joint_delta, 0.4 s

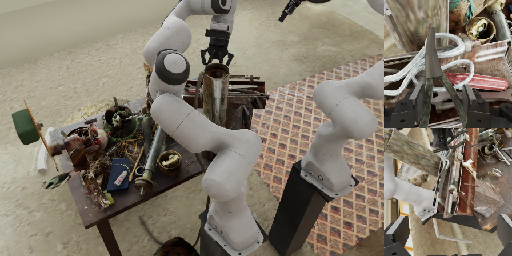R joints -97 58 97 -95 1 74 -83, 450 -332 449, -26 81 -52, 65 -25 -72, 85. L joints -152 -66 82 -89 50 48 109, 427 24 316, -43 43 -79, 71 71 0, 36. Camera -470 640 1150, 59 -34 -73, -50 -86 -1

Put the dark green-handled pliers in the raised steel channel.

R500500500500500500500501 L516516508476498518518464
